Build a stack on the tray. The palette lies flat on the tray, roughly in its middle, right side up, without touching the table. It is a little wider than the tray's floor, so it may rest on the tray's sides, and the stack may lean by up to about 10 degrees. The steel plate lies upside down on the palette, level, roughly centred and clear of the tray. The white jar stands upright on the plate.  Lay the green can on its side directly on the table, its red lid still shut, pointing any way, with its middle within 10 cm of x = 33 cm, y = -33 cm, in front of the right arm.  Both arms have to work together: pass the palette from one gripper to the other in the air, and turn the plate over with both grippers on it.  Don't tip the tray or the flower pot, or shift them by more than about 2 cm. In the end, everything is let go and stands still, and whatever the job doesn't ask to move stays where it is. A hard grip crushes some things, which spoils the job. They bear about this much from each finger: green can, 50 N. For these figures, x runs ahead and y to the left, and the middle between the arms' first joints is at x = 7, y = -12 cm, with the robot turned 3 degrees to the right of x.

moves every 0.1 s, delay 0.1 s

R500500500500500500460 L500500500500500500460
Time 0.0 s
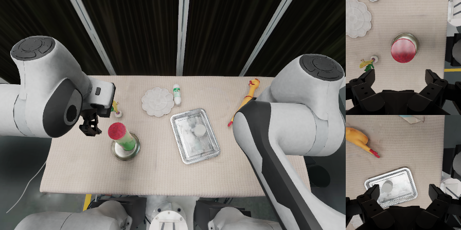C568 R562651298500600499495499400085e557566180 L441649307500600500492500400085e433565189

R500500500500500500460 L500500500500500500460
R500500500500500500460 L500499500500500500460
R500500500500500500460 L500499500500500500460
R500500500500500500460 L501484498501499500466
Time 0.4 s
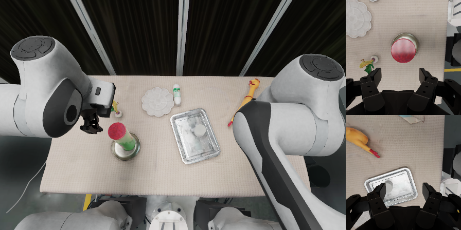C568 R562651298500600499495499400055e557566180 L441649307500600500492500400055e433565188

R500500500500500500460 L501470495502497499475
R500500500500500500460 L504458485506492497485
R500500500500500500462 L507452475510487496494
R515486515501501502471 L510452461516480493500
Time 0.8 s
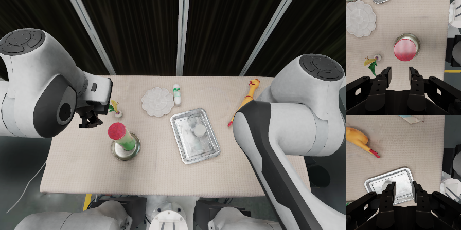C568 R562651298500600499495499400021e557566181 L441639306502600505497505400031e433570182

R529471529502503503479 L513454449520475491500
R543459542502504505488 L514459440524471490505
R552455549500504505500 L513464435526469490505
R555456551498503505500 L515468436528467490505
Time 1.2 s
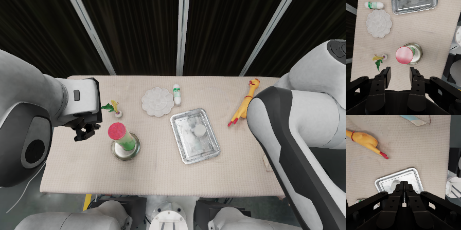C568 R568642305496600505492505400002e558564184 L446625296507597523520521404035e434584165

R554457552497503505500 L517470439528466490500
R552458553497503506500 L521473444529466490500
R550458553497503506499 L524474448528466490500
R549457554498503507499 L529475453528466490500e395578496
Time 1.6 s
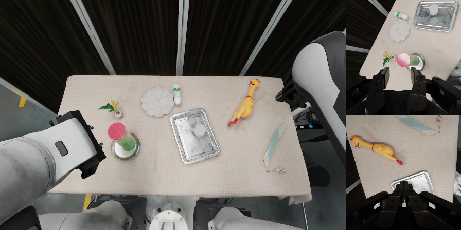C568 R584627319492599508487507401002e561560197 L452612279504586550551542425038e437616146

R548456554498503508499 L535474456528467488500e361541515
R547458554498502508499 L547471457529468486500e381519515
R546460554498502507499 L557467458531468485500e423507512
R534478551498501506499 L562462459533466485500e478500505
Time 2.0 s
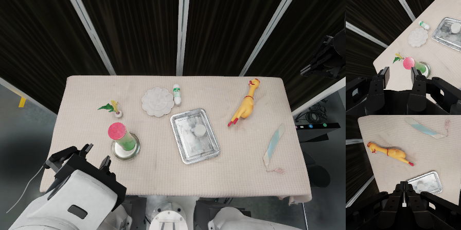C568 R599614333487599511482509402002e564557213 L461605268492572569573551456038e420634144

R523494547497500504499 L560460463532464487500
R511506536496499503499 L550464473526466491500
R505511527496499503499 L543469480521468492500e564483488
R502510518497499503499 L533478487514474493500e549474494
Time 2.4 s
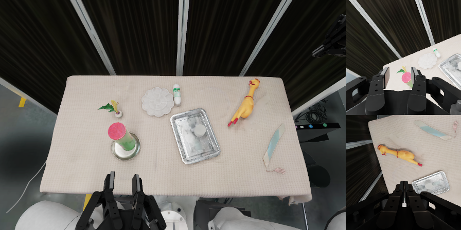C568 R606611346485598511480508402002e567558228 L480592255474545585588547503038e418636145

R501507513498499502499 L526484489509481494500
R501503507498499502499 L515491493503489496500
R500501505 L506495495500494498500e500473502
R500500503499498502499 L501498498498496499500e494477502
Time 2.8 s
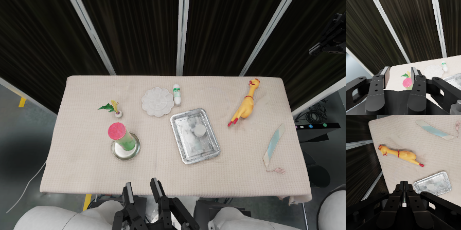C568 R606612348485598510480507402002e568559232 L487588253464538585589541519038e429634143

R500501502499498502499 L499500499498497499500
R499502502499499503499 L499502499497498500500
R499502502498499503499 L499502499497498500500
R500502501 L499502499
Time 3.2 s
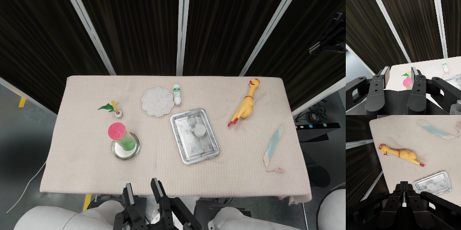C568 R606612349484598510480507402002e568559233 L487588253463539584589541521038e429631143

R502501501
R502501501
hold
hold
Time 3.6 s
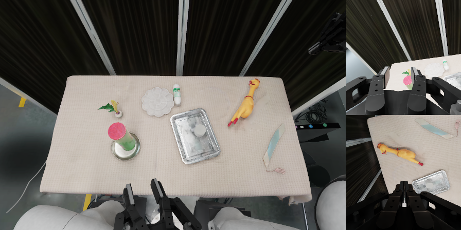C568 R607613349483598508481505402002e568559235 L487588252462541583589541520038e427628144

hold
hold
hold
hold
R499500498501500500514
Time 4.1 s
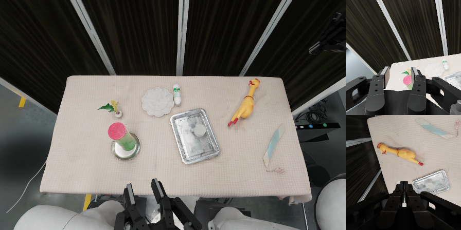C568 R607613349482598508481505402002e568559235 L487589252462541583589541520038e427628144

R499500498501500500507
R499499497501500500512
R499499497501500500505
R500492498501500500509
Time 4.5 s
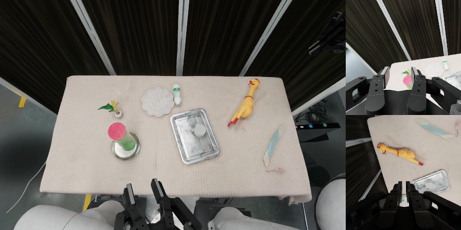C568 R607613349482598508481505402012e568559235 L487588252462541583589541520038e427628144

R502486500
R503478500
R504472499
R506463487500498499500
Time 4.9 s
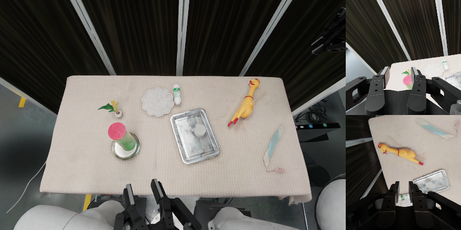C568 R607609349482598509481506402018e568559235 L487588252462541583589541520038e427628144

R507457476499497499500
R508477464498488497507
R509498456498479494507
R510523450497471492511
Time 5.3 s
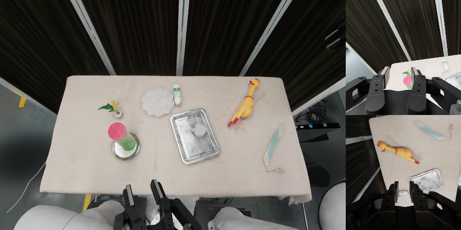C568 R609598341482598507491506401025e568559232 L487588252462540583589541521038e427628144

R508540447496467491506
R506549444495465490511
R506551445497464490507
R505550445498463489511
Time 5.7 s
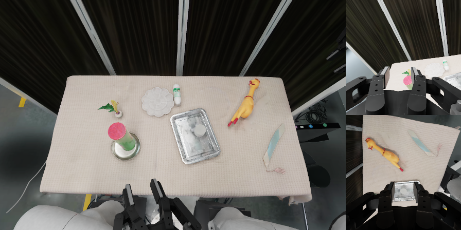C568 R612609327487599497525500403039e567558223 L486588252462540583589541521038e428628144

R503549446499462489506
R501549446499461489511
R500549446500461489507
R501549446500461490511
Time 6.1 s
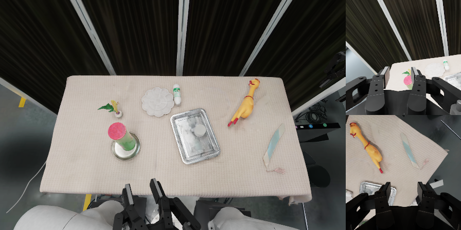C568 R614622313497599490558493419052e565557211 L486588252462540583589541521038e428628144

R501549446500461490507
R502549447500460490513
R501549448500460490508
R501549449501460490513
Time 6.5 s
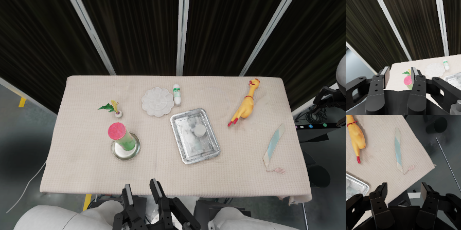C568 R617636297508599487583486446065e563560197 L486588252462540583589541521038e428629144

R500549451501460490507
R499549452502459490512
R499548452502459491506
R498544457502462492509
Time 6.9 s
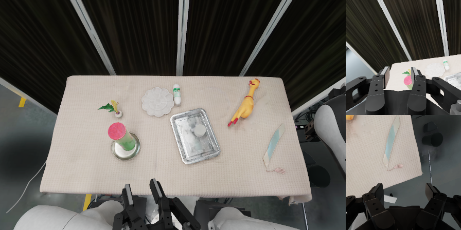C568 R619649282520597488596478482078e562566181 L486588252462540583589541521038e428629144

R497539462503466492505
R497531472504472493505
R496524480504478494500
R496515490504485495500
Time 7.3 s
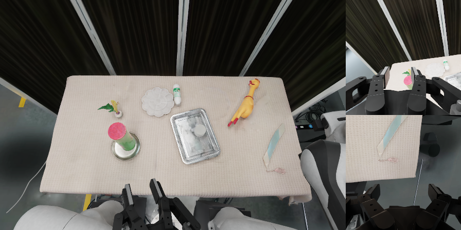C568 R620658272525596492597475506084e560573169 L486588252462540583589541521038e428629144

R496508497504490496500
R497505502504494496500
R499504503503495496500
R500504503503496496500
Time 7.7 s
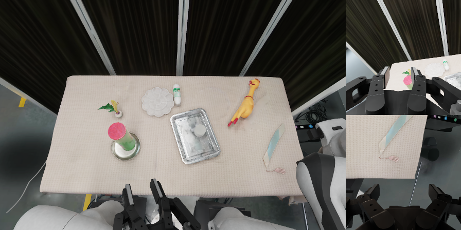C568 R619660270527596495596474513085e558577163 L486588252462540583589541521038e428629144

R500504503503496496500
R499504502502497497500
R499503501
hold
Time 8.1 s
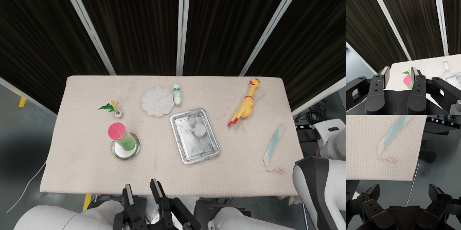C568 R619661271529596498594471516085e558578162 L486588252462540583589541521038e428629144

hold
hold
hold
hold
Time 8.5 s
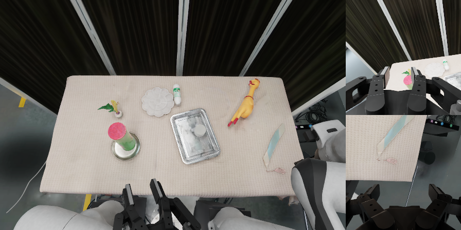C568 R619661271530595499594471516085e558578162 L486588252462540583589541521038e428629144

hold
R506517500
R512535500
R515550499
R516558498
R514552498498502501500
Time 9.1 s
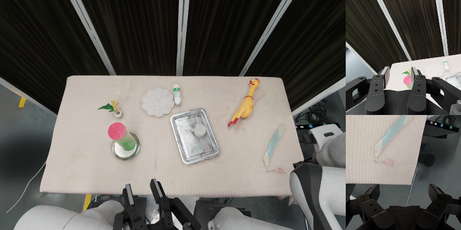C568 R622669271530595501594470517085e559576165 L486588252462540583589541521038e428629144

R514544499497502501500
R511528500497502500460e516478534
R508516500497502500460e514486523
R506507501498502499460
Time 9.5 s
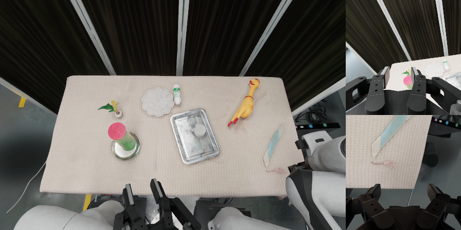C568 R624681270529596500594471517077e561570173 L486588252462540583589541521038e428629144

R505502504499502499460
R504500505499502499460
R504501504499501500460
R503495496499501500460
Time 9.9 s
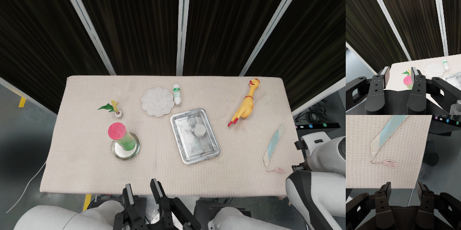C568 R625682270529596500594471516042e562569175 L486588252462540583589541521038e428629144

R503489486499501500463
R502483477499501499471e485527460
R500479470499500500480e477538449
R499481475501499500488
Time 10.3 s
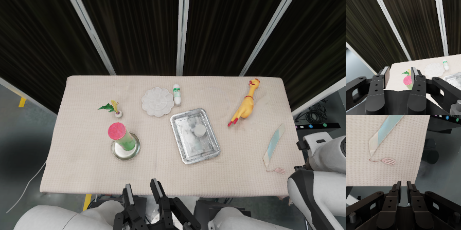C568 R626680267530595497594471515003e562571172 L486588252462540583589541521038e428629144

R496487482
R493494488
R492499491
R493501491
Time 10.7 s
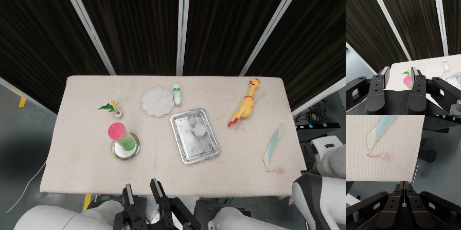C568 R627676264530595499594470514002e559576165 L486588252462540583589541521038e428629144

R494501491
R496500492
R497499495
R498499498
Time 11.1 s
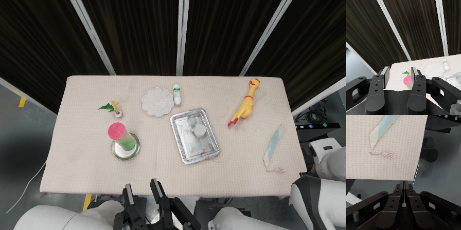C568 R626677263530595499594471515002e558577163 L486588252462540583589541521038e428629144

hold
hold
hold
hold
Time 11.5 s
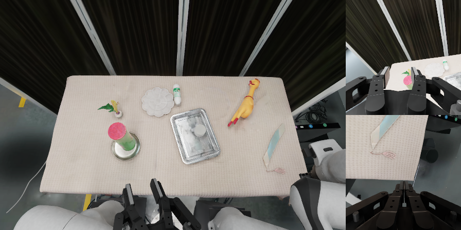C568 R625677262530596500594471516002e556579161 L486588252462540583589541521038e428629144

hold
R506479515510497500499
R511458529521494500499
R515439542531492501499
R517428548538490503499
R516425550540489504499e521557458
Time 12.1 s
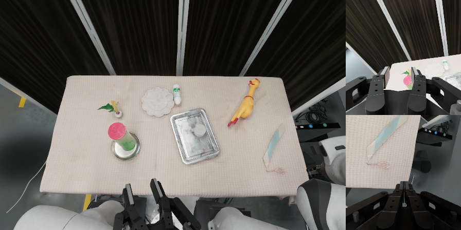C568 R629664271531593521593466515002e557587155 L486588252462540583589541521038e428629144

R513425552541488504499e535554464
R511429558540488505499
R510432562539487505499
R512438567538487505499
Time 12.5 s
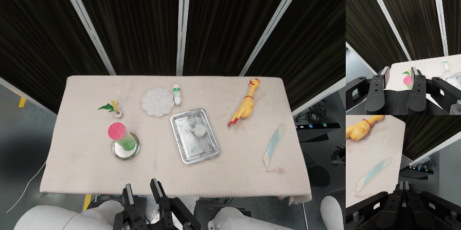C568 R634645283528579555591461511002e562598147 L486588252462540583589541521038e428629144

R514443570537488505499
R517449575536488505499
R520454578535489504499e597497539
R524459582533490502499
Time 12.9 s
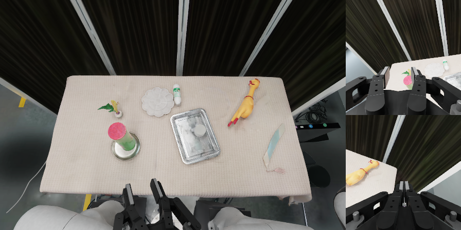C568 R637625305515547587591460506002e586603150 L486588252462540583589541521038e428629144

R525461584532490502499
R526462586531491501499
R527462586531492501499
R524477575524494500499
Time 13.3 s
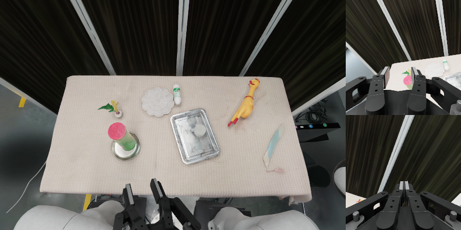C568 R641613328504515599592461503002e612605165 L486588252462540583589541521038e428629144

R520491564517497499499
R516501545510499499499e533503553
R513506529505501499499
R512507518502502499499
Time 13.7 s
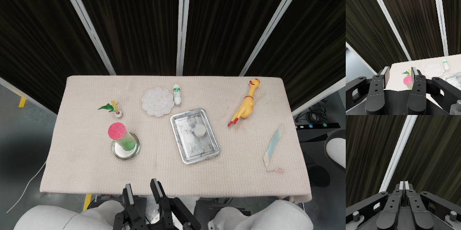C568 R644611343499502600592461501002e626608182 L486588252462540583589541521038e428629144

R511506512
R509505509e503494513
R508504508e502494511
R507503507500502499540
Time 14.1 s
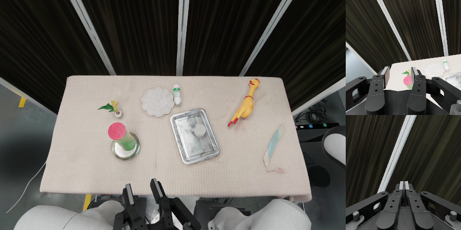C568 R645613346500500600592460500002e628608185 L486588252462540583589541521038e428629144

R505502506500501500540
R505502506500501500540
R505502506500501500540
R500490486500501500540
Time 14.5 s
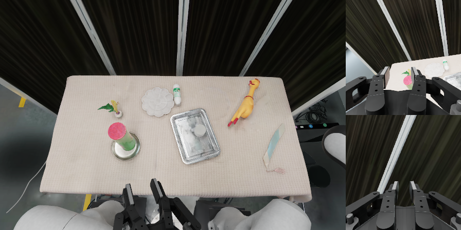C568 R646613346500500600592460500029e628608185 L486588252462540583589541521038e428629144

R494478465500501500540
R488478450497499497537
R482484441493497494529
R478504444487493488496
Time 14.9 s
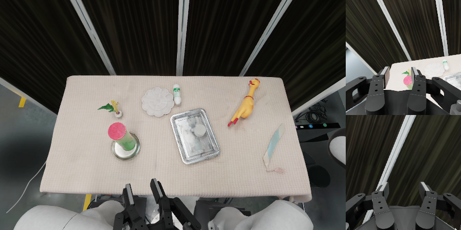C568 R645608339501504600590456501062e624611177 L486588252462540583589541521038e428629144

R476518450484490484490
R475528457482486480466
R473531462481484477475
R474534465480483476472e478527470
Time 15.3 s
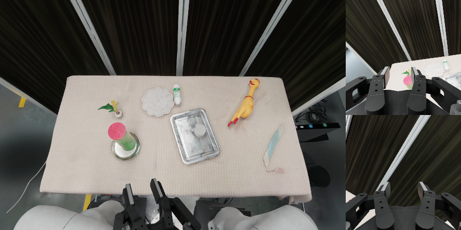C568 R641617327494527596580443521041e617621162 L486588252462540583589541521038e428629144

R475536467479484475481e475503476
R477542468476484473486
R478547468473485472494
R480552469471486471500
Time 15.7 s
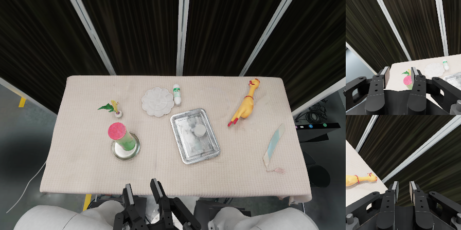C568 R635626320488546588561433543020e614625158 L486588252462540583589541521038e428629144

R482555470470486470500e475453494
R485557470469487469500e475447498
R488559469468488467500
R491560468468488466500
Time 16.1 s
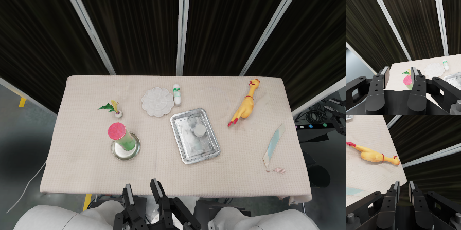C568 R628642313491572568529436572018e609615157 L486588252462540583589541521038e428629144

R492560468468488465500
R493559467468488465500
R494558467468488465500
R496557466469488465500
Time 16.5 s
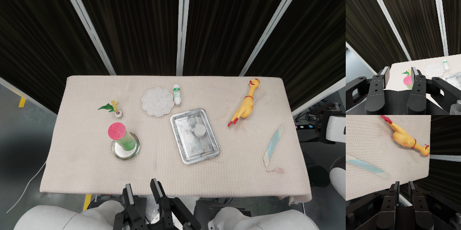C568 R623656308504588547503452588018e606603161 L486588252462540583589541521038e428629144

R497556467469488465500
R498550470471489468500
R499544474474490470500
R502533480480493475500
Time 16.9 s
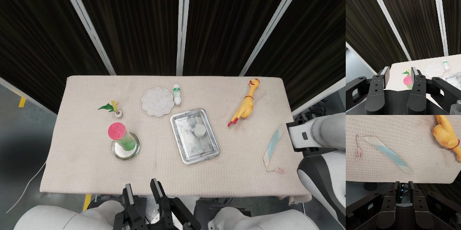C568 R618672300526594524479481596018e602589169 L486588252462540583589541521038e428629144

R505524485485495479500
R507513489491499485500
R509505492495501490500
R510500494498502493500
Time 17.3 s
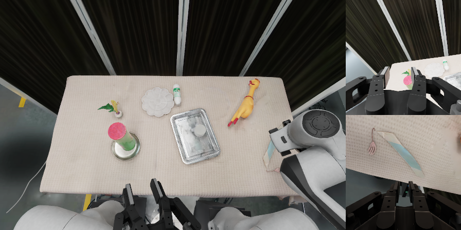C568 R617680297539591512469500595018e600579179 L486588252462540583589541521038e428629144

R510498495499502494500
R509497496500502494500
R509497496500502494500
R507497496500502495500
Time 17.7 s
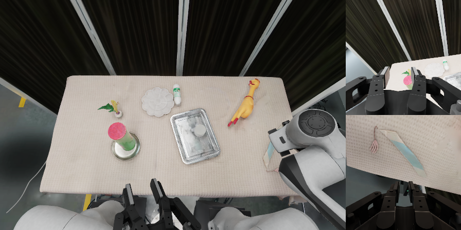C568 R618680297541591511470502595018e600578180 L486588252462540583589541521038e428629144

R504498497500502497500
R502500497
R500501498
R500501498
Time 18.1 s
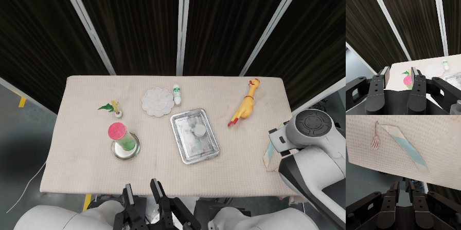C568 R619679296544589511471503596018e599578180 L486588252462540583589541521038e428629144

R499501498
hold
hold
hold
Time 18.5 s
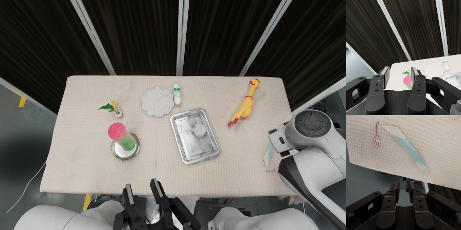C568 R619679296544589510472503596018e599577180 L486588252462540583589541521038e428629144

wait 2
R500506509
R500511517
R500513520
R502513523
R504509520
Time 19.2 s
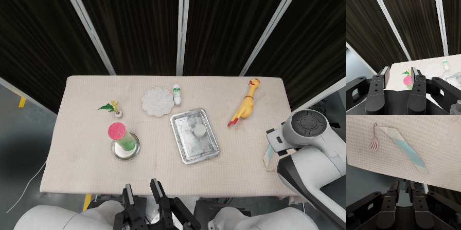C568 R618682298544589510472503596018e600576184 L486588252462540583589541521038e428629144

R506507518
R507507513
R508508509
R508508507
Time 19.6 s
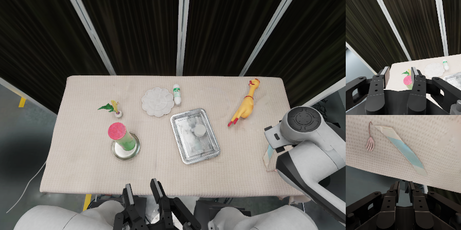C568 R619684300545589510472504596018e600574189 L486588252462540583589541521038e428629144

R508509506
R507509507
R507509508
R506509509
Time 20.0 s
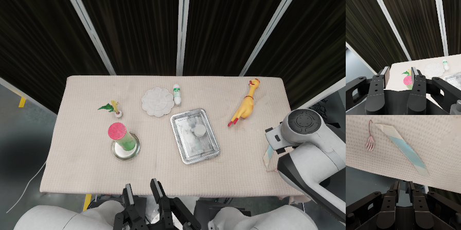C568 R621687299545589509472504596018e601573190 L486588252462540583589541521038e428629144

R507509510
R506508510
R506507510
R505505509
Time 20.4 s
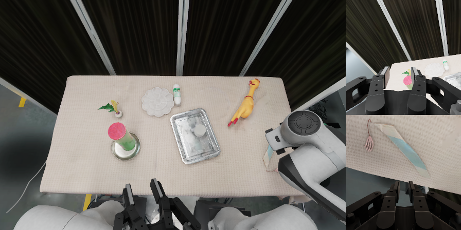C568 R622689299544589510472504596018e601573192 L486588252462540583589541521038e428629144

R505503509
R504502508501500501482
R504502508502500501482
R503502508502500501486
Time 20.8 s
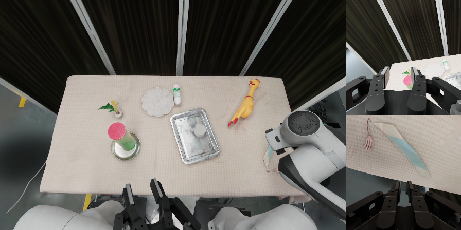C568 R622690299545589509472504596010e601573193 L486588252462540583589541521038e428629144

R503502508501499501494
R503501507
R502500505
R501493492
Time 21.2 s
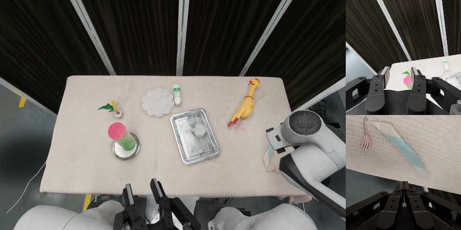C568 R623690301544589511472502596002e601573193 L486588252462540583589541521038e428629144

R500486479
R499477465498501500499
R496471453497502500499
R492470448495502501499
